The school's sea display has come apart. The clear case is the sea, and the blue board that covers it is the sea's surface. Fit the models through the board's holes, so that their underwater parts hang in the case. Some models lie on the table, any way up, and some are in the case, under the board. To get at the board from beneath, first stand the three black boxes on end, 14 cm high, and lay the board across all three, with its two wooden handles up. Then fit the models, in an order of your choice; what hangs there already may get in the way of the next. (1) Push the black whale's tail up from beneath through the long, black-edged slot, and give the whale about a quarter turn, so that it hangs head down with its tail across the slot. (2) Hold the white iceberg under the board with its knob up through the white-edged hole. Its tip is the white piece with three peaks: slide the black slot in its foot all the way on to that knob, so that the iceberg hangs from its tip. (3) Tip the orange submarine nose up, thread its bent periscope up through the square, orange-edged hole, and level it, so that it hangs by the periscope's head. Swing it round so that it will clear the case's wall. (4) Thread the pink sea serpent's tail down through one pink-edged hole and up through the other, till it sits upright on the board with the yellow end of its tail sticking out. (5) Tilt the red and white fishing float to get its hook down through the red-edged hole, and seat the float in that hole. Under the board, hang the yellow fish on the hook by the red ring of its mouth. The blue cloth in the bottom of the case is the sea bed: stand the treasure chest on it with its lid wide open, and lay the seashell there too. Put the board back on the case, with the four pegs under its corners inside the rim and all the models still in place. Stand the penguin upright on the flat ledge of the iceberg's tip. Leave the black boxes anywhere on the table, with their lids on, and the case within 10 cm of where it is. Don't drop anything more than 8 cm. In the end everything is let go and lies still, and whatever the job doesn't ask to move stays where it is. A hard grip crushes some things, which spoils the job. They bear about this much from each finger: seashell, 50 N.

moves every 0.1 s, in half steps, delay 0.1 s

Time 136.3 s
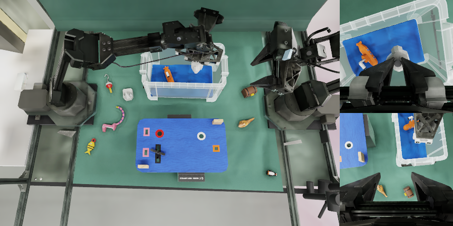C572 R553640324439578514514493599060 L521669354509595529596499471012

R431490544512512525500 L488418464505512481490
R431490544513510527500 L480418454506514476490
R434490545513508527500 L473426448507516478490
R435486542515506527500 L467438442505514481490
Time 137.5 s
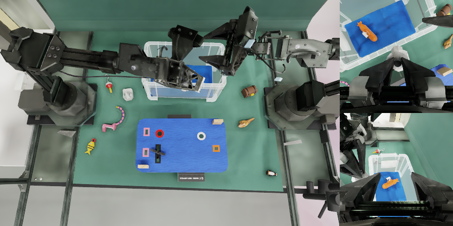C572 R516635343410534528522480596060 L506652322527587540591491459012

R437512503515466528500 L487496484507498502490
R451522491511462522500 L496496506
R463530482507460519500 L498496511
R478538472503456514500 L500496511
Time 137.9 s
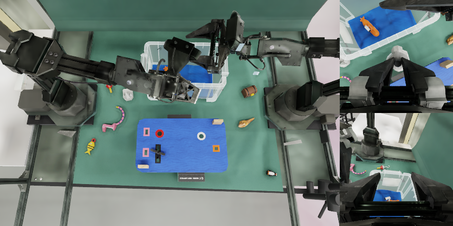C572 R505639343402519509504475597060 L505652319526586543591493458012

R490544468497454510500 L502496510
R502548465491456505500 L502496510
R512548463489456504500 L501498508
R523546461485456501500 L500498504
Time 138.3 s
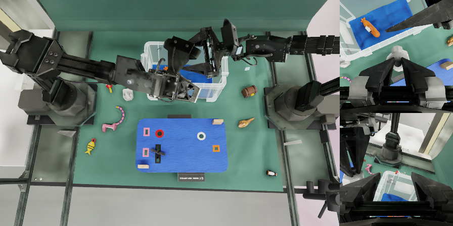C572 R504648337403514481478478595060 L505652320526586543591493459012

R532544462483458500500
R525526475489474500500
R526520479489478498500
R528518478486478497500
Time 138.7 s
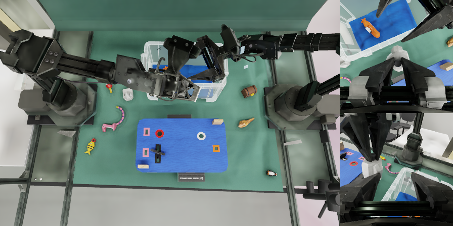C572 R508655332409513461459486590060 L505652320526586543591493459012

R531518480486478497500
R523512487489486500500
R522508489491488499500
R520506490491490499500
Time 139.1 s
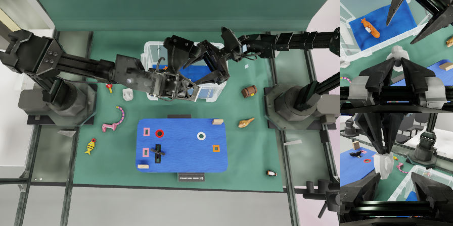C572 R511658329414511450449492586060 L505652320527586543591492459012

R521504492491492499500
R519504493491492499500
R519502493491492499500
R519502493493492498500
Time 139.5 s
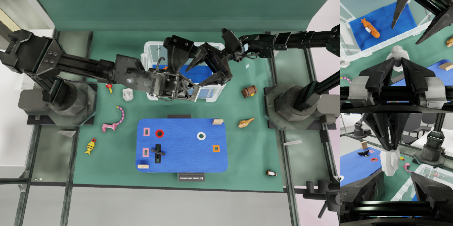C572 R514660327418510444444496583060 L505652320527586543591492459012

R517502494493494498500
R511500496
R508496499
R506494500
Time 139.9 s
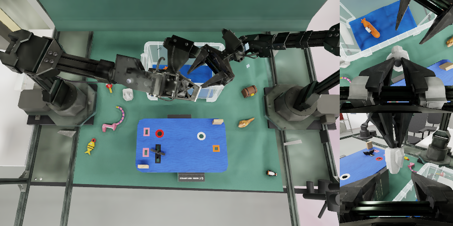C572 R515660326420509441441498581060 L505652320527586543591493459012

R506494500
R504494500
R504494499
R503492501
R503492501
R503492501
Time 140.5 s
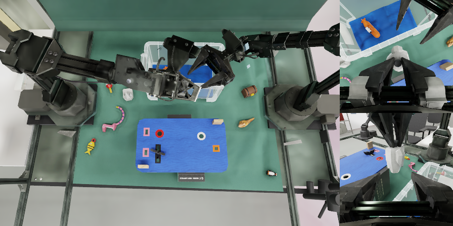C572 R516661327419509442441500581060 L505652320527586543591493459011

R502494499
hold
hold
hold
